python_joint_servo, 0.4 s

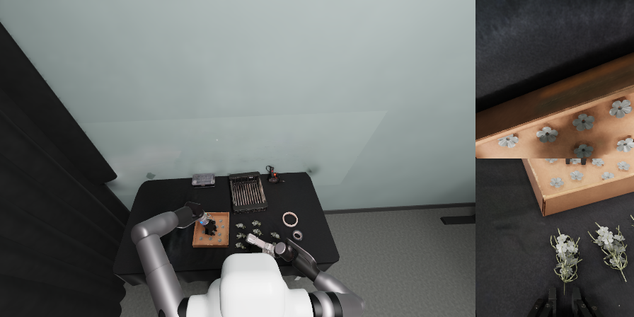R joints 6 41 -44 -109 15 31 25, 325 -26 15, 29 68 -67, 92 -40 -1, 17. L joints -95 30 137 -73 142 4 49, 431 170 16, -9 -24 -97, 92 -39 1, 19. Camera -63 29 1277, 65 -1 -76, -3 -100 -1
right.servo_j([0.106, 0.720, -0.768, -1.911, 0.266, 0.533, 0.439])
right.gripper.move(0.017)
left.servo_j([-1.651, 0.524, 2.393, -1.267, 2.484, 0.064, 0.850])
left.gripper.move(0.019)

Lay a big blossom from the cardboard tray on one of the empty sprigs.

right.servo_j([0.102, 0.718, -0.768, -1.912, 0.265, 0.535, 0.431])
right.gripper.move(0.000)
left.servo_j([-1.739, 0.550, 2.388, -1.370, 2.470, 0.003, 0.882])
left.gripper.move(0.012)
